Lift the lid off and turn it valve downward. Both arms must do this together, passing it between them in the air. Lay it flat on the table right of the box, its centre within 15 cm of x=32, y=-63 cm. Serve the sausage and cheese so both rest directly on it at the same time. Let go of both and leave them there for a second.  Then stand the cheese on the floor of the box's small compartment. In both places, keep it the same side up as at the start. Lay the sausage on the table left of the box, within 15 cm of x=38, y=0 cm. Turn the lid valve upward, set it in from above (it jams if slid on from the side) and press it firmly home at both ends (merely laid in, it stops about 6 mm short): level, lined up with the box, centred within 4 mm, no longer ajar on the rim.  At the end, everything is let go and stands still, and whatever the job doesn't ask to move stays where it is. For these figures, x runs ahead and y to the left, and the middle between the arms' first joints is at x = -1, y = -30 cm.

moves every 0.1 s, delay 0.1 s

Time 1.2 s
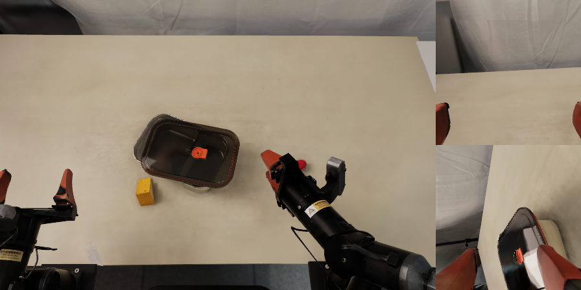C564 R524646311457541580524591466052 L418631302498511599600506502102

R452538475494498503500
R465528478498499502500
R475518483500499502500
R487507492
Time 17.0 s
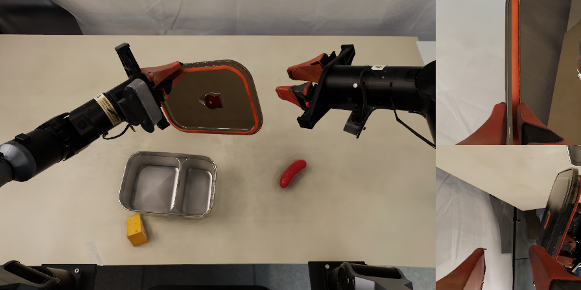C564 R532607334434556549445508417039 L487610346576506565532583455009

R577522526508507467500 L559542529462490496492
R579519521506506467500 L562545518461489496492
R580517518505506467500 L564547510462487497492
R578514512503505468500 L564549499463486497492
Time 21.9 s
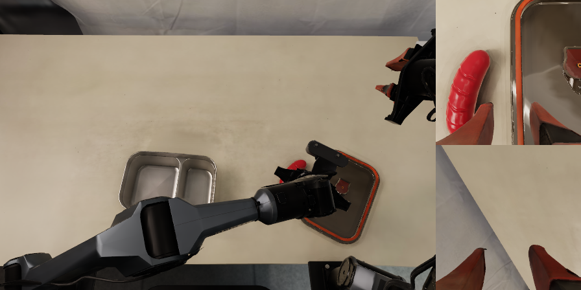C564 R581617344489577562459554426039 L555671310525588541586499450034

L449470513493493505500
L436478519491490506500
L428483521490489506500
L424487515490488506500
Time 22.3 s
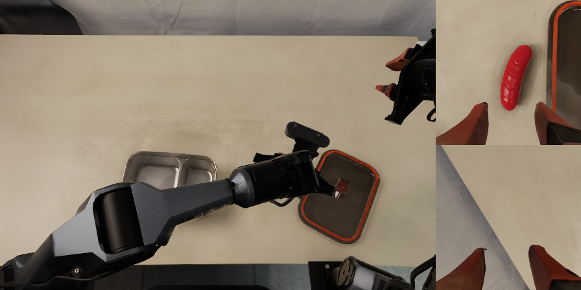C564 R581617344489577562459554426039 L539659313519591537590499456039

L423490508490488505500
L424493501490489504500
L425494497490489503500
L427497491490489502500
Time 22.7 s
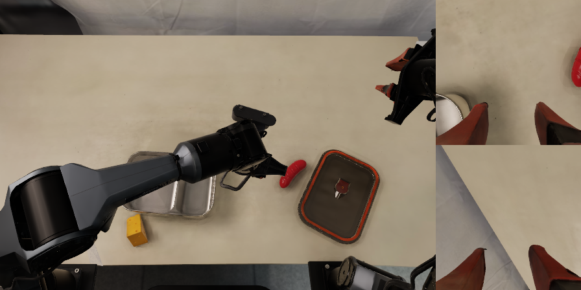C564 R581617344489577562459554426039 L512655316508595529595501469039

L428499487490489501500
L432502482490489501500
L436504480491489500500
L453505482493492500500
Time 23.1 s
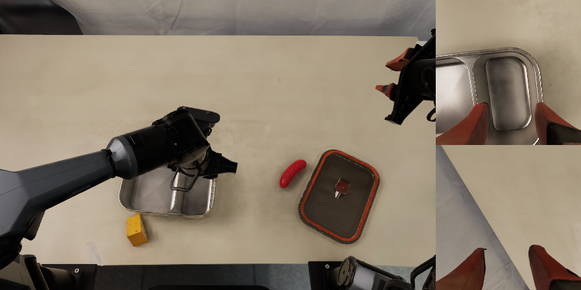C564 R581617344489577562459554426039 L485653310502598518599501483039

L467505486495494500500
L484504493497497499500
L494503497
L500502499
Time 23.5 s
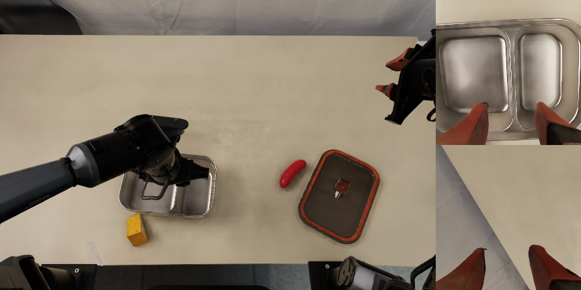C564 R581617344489577562459554426039 L476654307501599515599501488039

L501502500
L501502500
L501502500
L501502500
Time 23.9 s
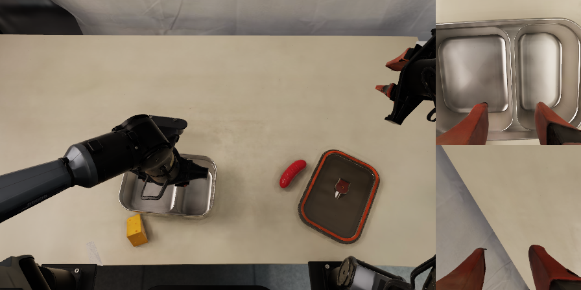C564 R581617344489577562459554426039 L476654307501599515599500488039

hold
hold
hold
L500507500
L501512501
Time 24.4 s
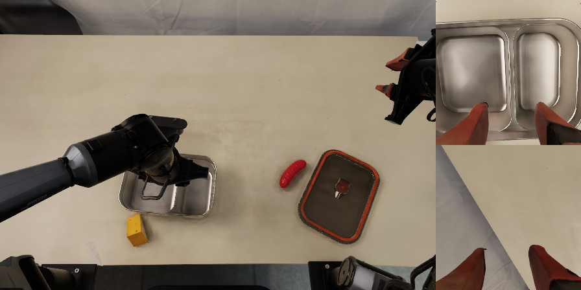C564 R581617344489577562459554426039 L476654307502599514599500488039

L502524502500498501500
L502534503
L502539503500497500500
L502539504
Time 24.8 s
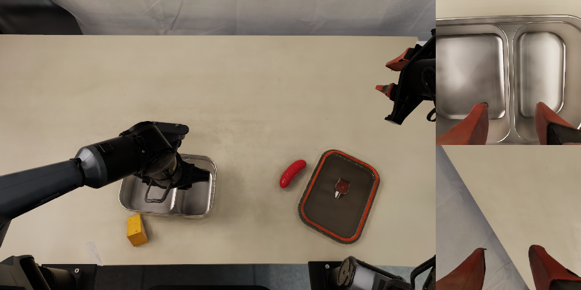C564 R581617344489577562459554426039 L477662307502599514599500489039

L502533505
L502528505
L501520504
L500515503
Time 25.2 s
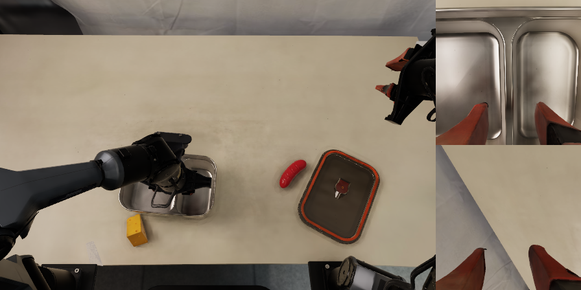C564 R581617344489577562459554426039 L478673308502599514600499490039

L499509503
L499505502
L498503501500500501461
L498502501500500501461
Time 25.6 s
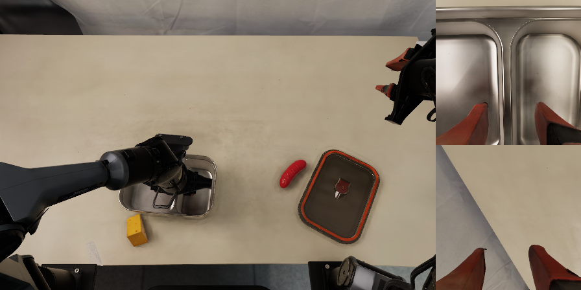C564 R581617344489577562459554426039 L478674309503599514600499490031

L498502501500500501476
L499502500500500501491
L499502500500500501491
L499502500500500501491
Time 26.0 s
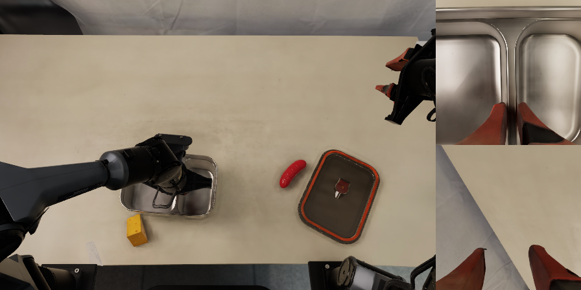C564 R581617344489577562459554426039 L478674309503599514600499491010

L499502500
L499502500
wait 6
L500501502
L500500504500502501491
L503498511500506501491
L505497518500509501491
L507497526500513501491
L509497530500514501491
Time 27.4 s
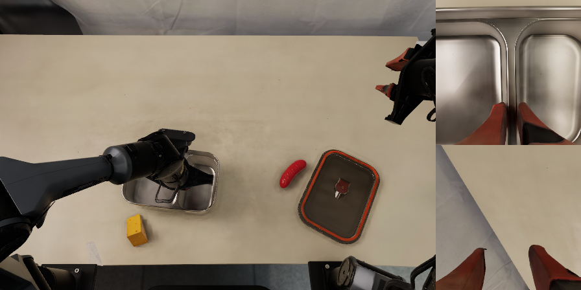C564 R581617344489577562459554426039 L479674313503599515599500485010

L510497531499515500491
L510497531499516500491
L509497527499515500490
L508498524499513500491
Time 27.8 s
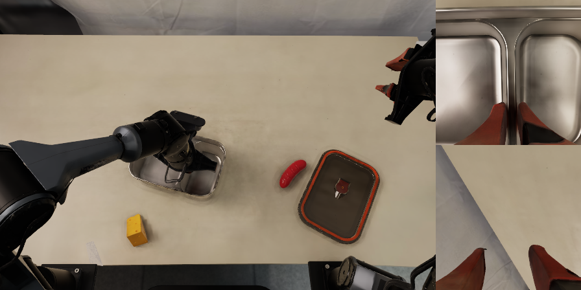C564 R581617344489577562459554426039 L482674325505599515594500467010

L506498516499509500491
L504498510499506500491
L502498504499503500491
L501498501
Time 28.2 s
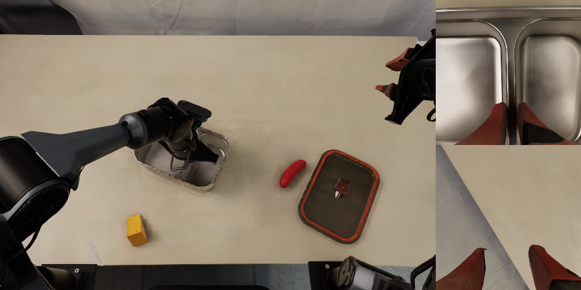C564 R581617344489577562459554426039 L483674329505599514591501459010

L501499500499501499525
L501499500499501499525
L501498500499500499518
L502495500
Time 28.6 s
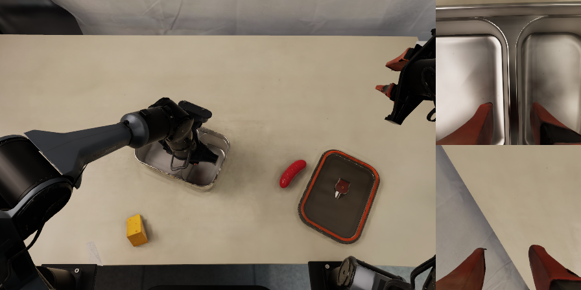C564 R581617344489577562459554426039 L483675329505599513591501458032

L502495500
L502495500
L502495500
L501495501
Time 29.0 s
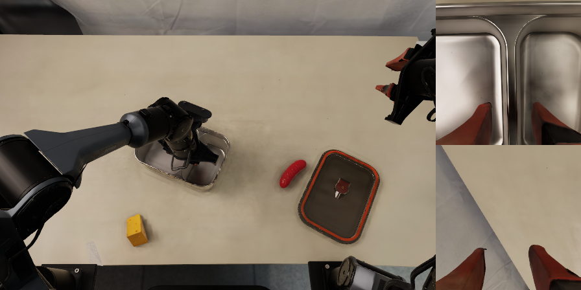C564 R581617344489577562459554426039 L483675329506599513591500459033

L501496501
L501497501
hold
hold
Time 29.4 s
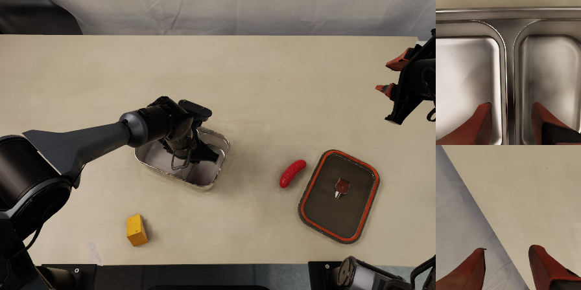C564 R581617344489577562459554426039 L484675329506599513591500459033

hold
hold
R494507500498496498511 L499496499
R488514499496493497511 L499492499
R474531497490484493506 L498481497
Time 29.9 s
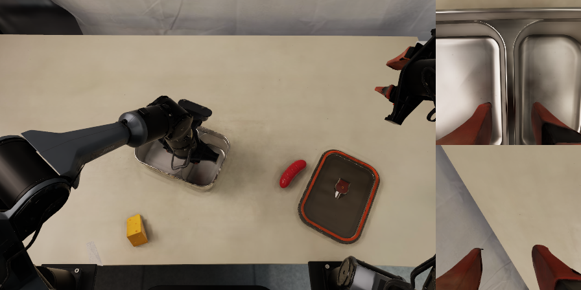C564 R581617344489578562460553425047 L483674329506599513591500459033

R462546493486476490500 L498472496
R454557487482469487500 L496461495
R451561481481465485500 L494454494
R452559475481463484500 L484450496502497498500
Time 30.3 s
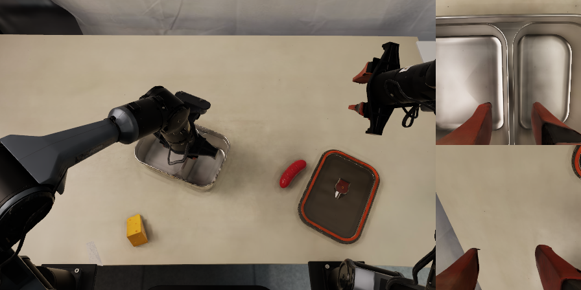C564 R567633341483589543492542410050 L483662328507599514591500459033

R455557471481462484500 L475450499505494496500
R460553466482461483500 L460453502508490493500
R463551463482460483500 L450457503511487492500
R470546460483462484500 L441464499512484491500
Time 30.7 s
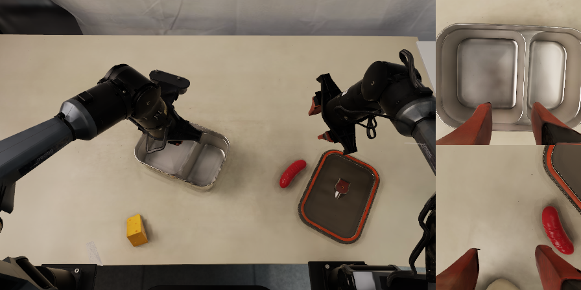C564 R554648334486597522532525409050 L474645328511597522594497466033

R475542459483463485500 L440466498515483490500
R483531466487471488500 L440469494518483490500
R490522473490478490500 L440471490519482490500
R496513481493487494500 L443476485519482491500
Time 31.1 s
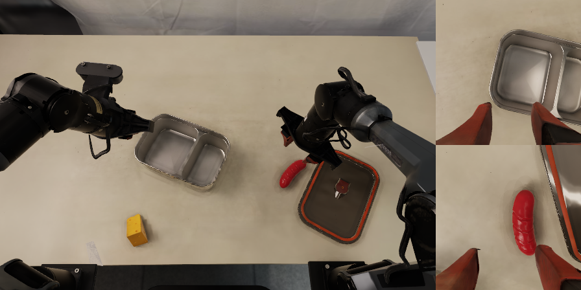C564 R545661324497600505568506427050 L450631326515589543598490486033

R500508486495493496500 L445480483519482492500
R501505489496497498500 L459488485516486494500
R501503490496498499500 L471494489512490496500
R501503491496498499500 L486498496507495498500
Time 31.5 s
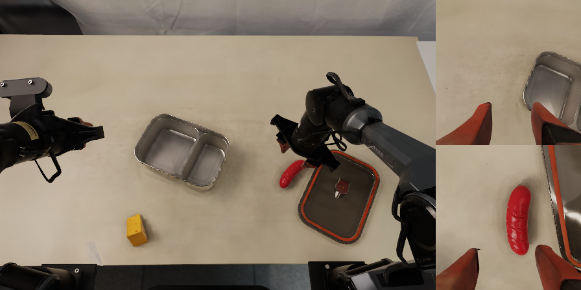C564 R545662323499600503571503430050 L435625319512578561599484501033

R501503491496498499500 L495501500504498499500
R501503492497499499500 L499502502
R501502494 L500502503
R500501497 L500503503
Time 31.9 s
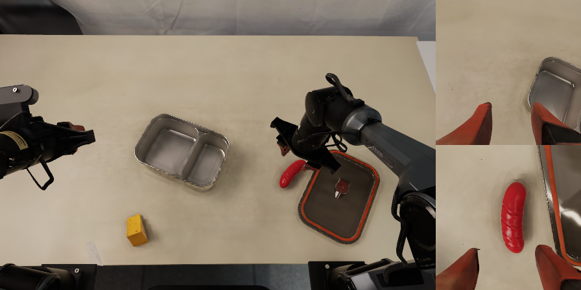C564 R546662321499600501572501431050 L433624319511577563599483503033

L500503503
L500502502
L500501502
L501501501
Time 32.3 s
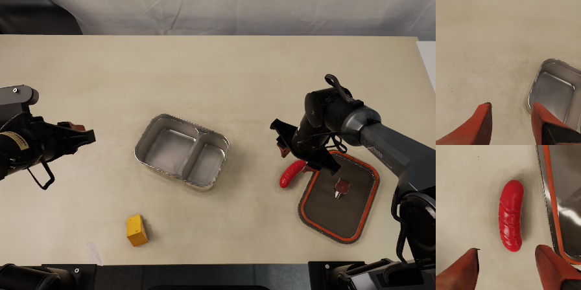C564 R546663320500600500572500431050 L433624319512576564599483502033

hold
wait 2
R501505501
R501510501
R503522502500502500500
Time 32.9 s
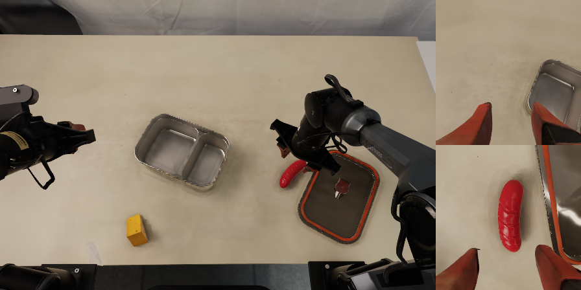C564 R546663320500600499573500431050 L433624319512576564598483502033

R503531505
R503536506
R503536507502502501500
R503531507503502501500
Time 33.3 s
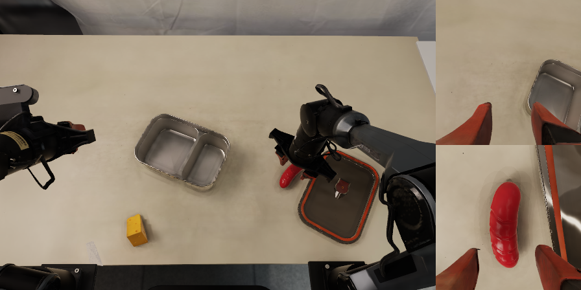C564 R547674319501600497572497431050 L433624319512576564598483502033

R502526507503502501500
R501519506503501501500
R500514505
R500508505
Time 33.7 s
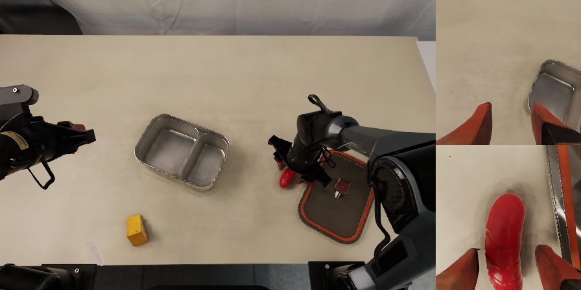C564 R547681320501600498572498430050 L433624319512576564598483502033

R500504504
R500502504501501501460
R500501504501501501460
R500501504501501501464
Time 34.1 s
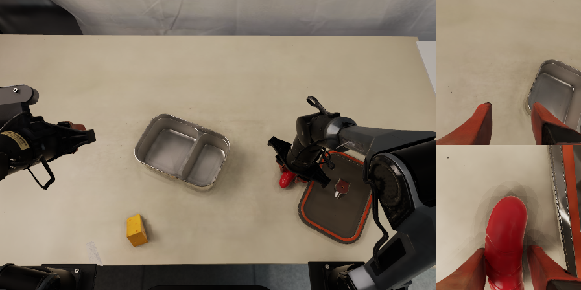C564 R547682320501600498572498430031 L433624319512576564598483502033

R500501504501501501474
R500501504501501501475
R500500503501501501475
R499500503
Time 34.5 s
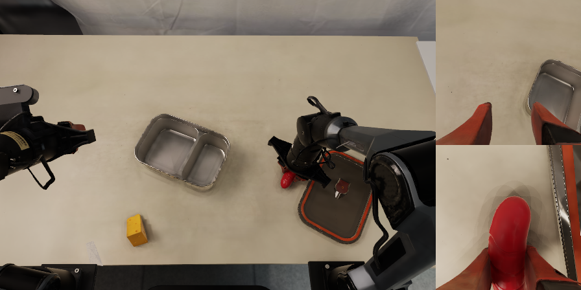C564 R548682320501600499572498430026 L433624319512576564598483502033

R499501502
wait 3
R499495501
R499489501
R502477498
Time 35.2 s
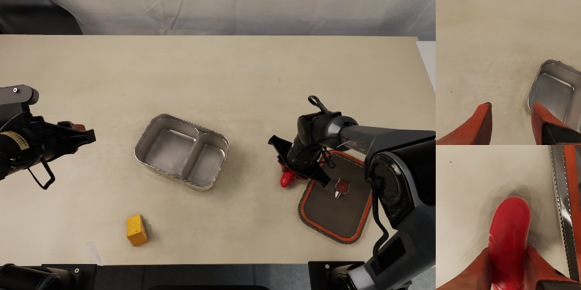C564 R547682321500600499571499430026 L433624319512576564598483502033

R504466495500501500490
R516462484499505500490
R526465474499508499490
R537477457498513499490
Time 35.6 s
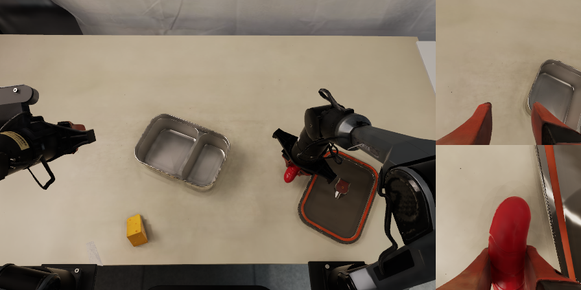C564 R550674320499600501569501428026 L433624319512576564598483502033

R543489444497516499490
R538503445497515499490
R529512451497513499490
R517521468499507499490
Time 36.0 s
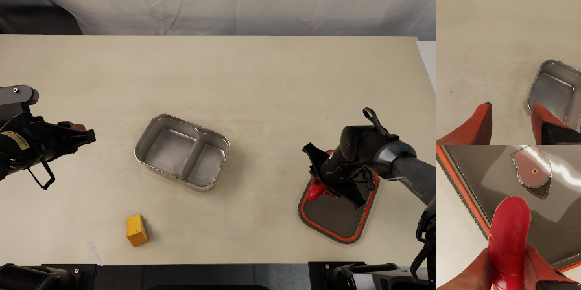C564 R563672303499600498554498416026 L433624319512576564598483502033

R510525484501503499490
R505523494
R502520497
R501513497
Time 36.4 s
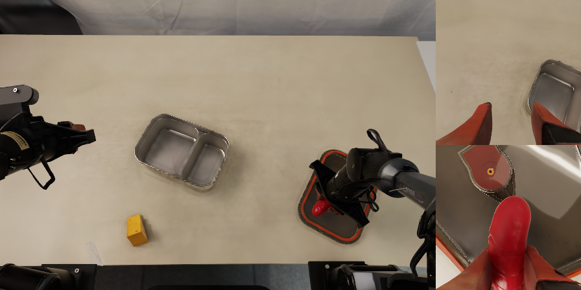C564 R565680300500600499551500414026 L433624319512576564598483502033

R501508496
R500504495
R500501495
R500501494498500500521
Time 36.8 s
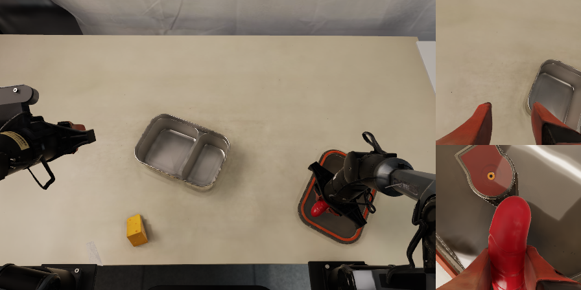C564 R565682300500600500551500414026 L433624319512576564598483502033

R500501494498500500521
R500501494498500500516
R500500496
R500499497
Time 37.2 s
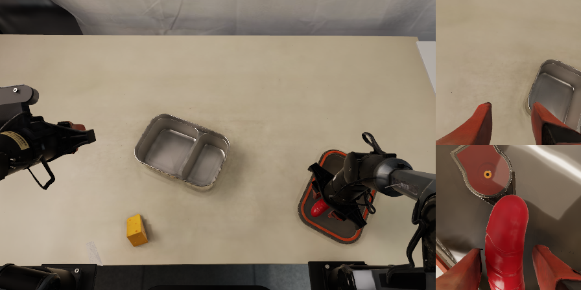C564 R565682300500600499551499414045 L433624319512576564598483502033

R500499498
hold
hold
hold
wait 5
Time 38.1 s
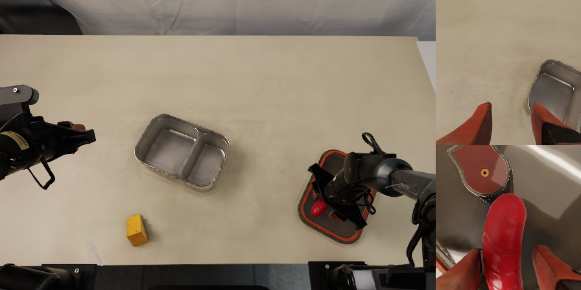C564 R565682299500600499551499414045 L433624319512576564598483502033

hold
R500495500 L492500498501497500500
R500490501 L485500496501494500500
R500477501500500500505 L472501490502489499500
R500466503501500500505 L462500486504484499500
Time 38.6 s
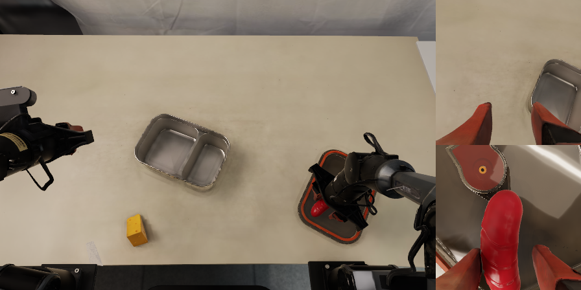C564 R565680298500600498551499414046 L431625319509576565598483506033

R497456507501498499500 L465501485504485499500
R495452510501495499500 L473501487504488499500
R482457521502487497506 L484500492502493500500
R470465531503480496506 L492499496502497500500
